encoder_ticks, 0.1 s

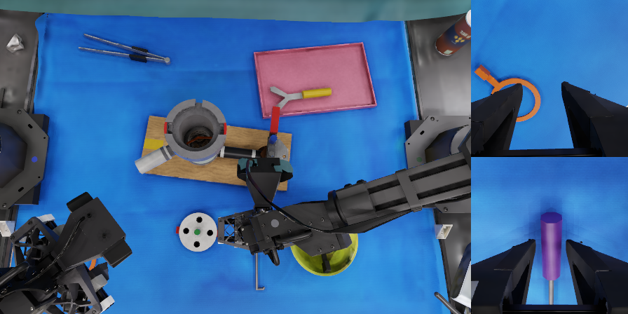R joints 18 27 7 1 59 108, -139 -56 25, -1 -2 -100, 1 -100 2, 24. L joints -40 -6 26 10 68 -84, -181 207 150, 11 -11 -99, -76 -65 -1, 29. Camera -129 7 668, 21 -3 -98, 1 -100 3
2254,2350,2130,2064,2715,3273,24,1588,1984,2343,2160,2826,1088,29

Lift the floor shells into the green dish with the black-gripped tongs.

2254,2332,2117,2063,2730,3274,24,1588,1984,2343,2160,2826,1088,28
